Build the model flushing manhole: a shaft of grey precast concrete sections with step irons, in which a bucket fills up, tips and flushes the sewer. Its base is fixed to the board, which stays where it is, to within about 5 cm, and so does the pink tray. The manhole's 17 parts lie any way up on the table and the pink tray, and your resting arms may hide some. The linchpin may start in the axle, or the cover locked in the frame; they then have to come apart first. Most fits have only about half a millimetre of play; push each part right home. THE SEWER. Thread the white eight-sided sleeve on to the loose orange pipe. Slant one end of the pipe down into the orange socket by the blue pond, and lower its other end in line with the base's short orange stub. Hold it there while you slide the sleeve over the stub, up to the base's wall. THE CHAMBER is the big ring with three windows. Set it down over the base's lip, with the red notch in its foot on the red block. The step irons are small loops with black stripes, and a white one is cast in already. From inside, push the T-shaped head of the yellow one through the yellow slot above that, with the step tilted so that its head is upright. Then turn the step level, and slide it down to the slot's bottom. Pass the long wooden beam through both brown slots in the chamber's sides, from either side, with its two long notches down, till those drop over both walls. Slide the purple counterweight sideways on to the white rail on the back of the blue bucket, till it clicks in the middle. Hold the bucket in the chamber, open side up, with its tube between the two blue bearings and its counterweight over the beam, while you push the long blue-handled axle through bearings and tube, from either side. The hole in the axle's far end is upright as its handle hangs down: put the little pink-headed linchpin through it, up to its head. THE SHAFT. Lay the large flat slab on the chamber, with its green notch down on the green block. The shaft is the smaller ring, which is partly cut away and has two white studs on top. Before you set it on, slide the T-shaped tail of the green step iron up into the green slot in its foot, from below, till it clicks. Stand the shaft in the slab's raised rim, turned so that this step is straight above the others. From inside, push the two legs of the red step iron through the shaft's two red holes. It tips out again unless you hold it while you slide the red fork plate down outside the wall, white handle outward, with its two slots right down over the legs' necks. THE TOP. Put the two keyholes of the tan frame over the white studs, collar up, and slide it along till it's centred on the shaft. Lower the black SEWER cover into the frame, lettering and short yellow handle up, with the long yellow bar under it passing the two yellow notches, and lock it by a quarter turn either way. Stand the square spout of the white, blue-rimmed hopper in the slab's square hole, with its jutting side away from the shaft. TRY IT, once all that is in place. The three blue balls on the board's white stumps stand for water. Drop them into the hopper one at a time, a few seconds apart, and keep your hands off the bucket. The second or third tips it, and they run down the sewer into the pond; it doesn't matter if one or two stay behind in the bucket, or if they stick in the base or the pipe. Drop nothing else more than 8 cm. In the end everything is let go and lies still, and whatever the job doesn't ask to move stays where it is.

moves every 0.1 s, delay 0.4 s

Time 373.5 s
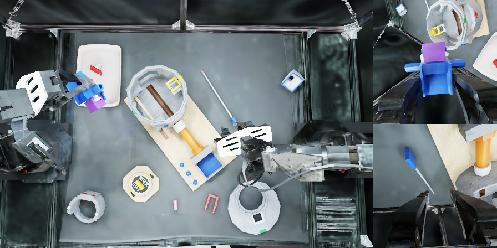C584 R540689268478591535409494458032 L453625282562573529428568483039

R510510502500500497500
R509508502500500497500
R509508502500501497500
R508507502500501497500
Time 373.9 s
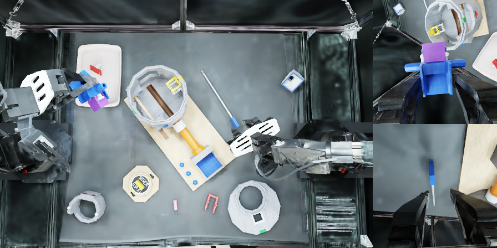C584 R544695269477591534414497449032 L454626282562573529428567483039

R506506501
R505505501
R502502501
hold
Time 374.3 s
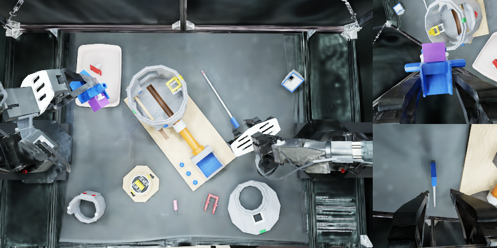C584 R545696270478591534414498449032 L454626282562573528428567483039

hold
hold
hold
R499505502
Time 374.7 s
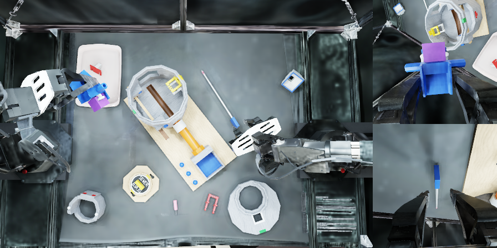C584 R547697270479592534414499450032 L454626282562573528428567483039

R498510504
R497513506
R497513506
R497511505
R498509504
R499506502
R499506502
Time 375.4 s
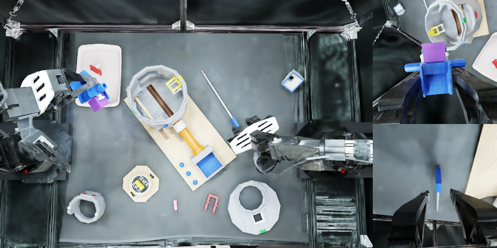C584 R546701272480592534414500450032 L454626282562573528428567483039

R498506502
R498507503
R499507503
R499504502
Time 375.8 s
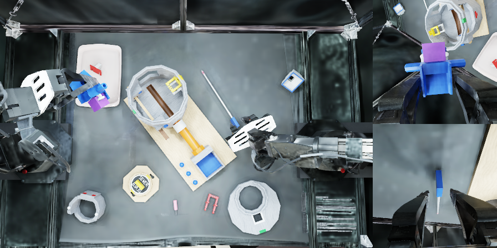C584 R545704273480592534414500449032 L454626282562573528428567483039

hold
hold
hold
hold
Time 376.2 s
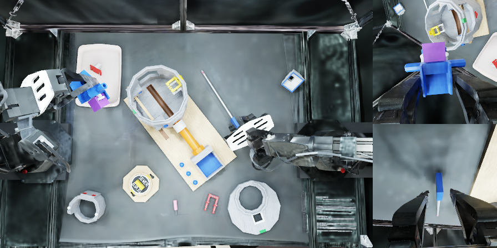C584 R545706274480592534414500449032 L454626282562573528428567483039

R501500500500500500467
R501500499500500500467
R500500500500500500482
R499499500500500500491
R499499499500500500491
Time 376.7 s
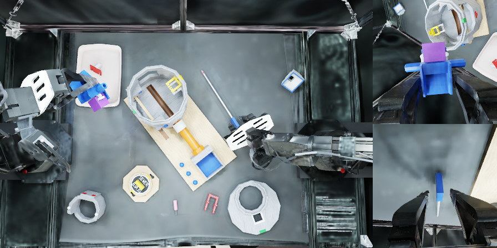C584 R545706274480592534414500449018 L454626282562573528428567483039

R500500499500500500491
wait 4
R499496500
R500493500
R499477501
R496460502501500501491
R494440502
R493428502501501502491
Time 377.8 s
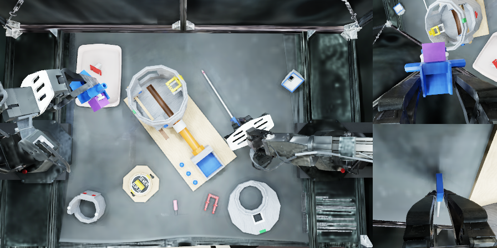C584 R546706274481592534413500450010 L454626282562573528428567483039

R491424493500500502491
R488425484500498502491
R477434467501496502491
R468443455502495502491
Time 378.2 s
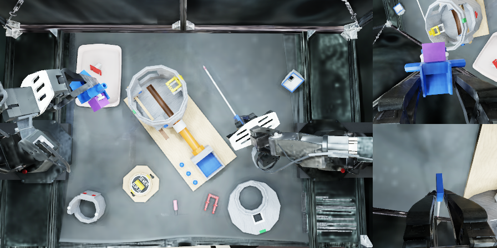C584 R545690274481592535414502450010 L454626282562573528428567483039

R467451445502495502491
R469455442503495502491
R474470436503495502491 L511502501501504501490
R477484430503495503491 L522504502502507504490
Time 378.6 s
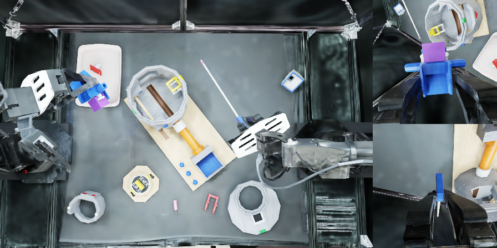C584 R538667265480591536415502448010 L454626282562573528428567483039

R483498427503495504491 L540510505504513507490
R488504425502495504491 L553515505505517509490
R491524439502495504491 L561522504505520510490
R492542453502496504491 L564527503504520510490
